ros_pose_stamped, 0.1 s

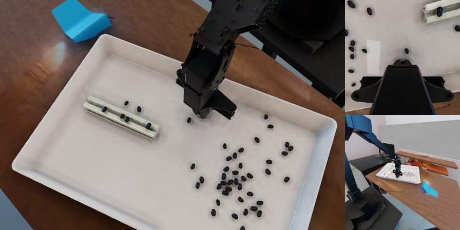R 291 29 16, -2 0 -100, 15 -99 0, 7. Camera 516 209 533, -31 -35 -89, -74 67 0
pose: {position: {x: 0.2910, y: 0.0294, z: 0.0165}, orientation: {x: 0.997, y: 0.078, z: -0.011, w: 0.001}}
gripper: {position: 0.0073}

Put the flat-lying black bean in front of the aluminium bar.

pose: {position: {x: 0.3087, y: 0.0008, z: 0.0332}, orientation: {x: 0.997, y: 0.078, z: -0.005, w: 0.000}}
gripper: {position: 0.0022}
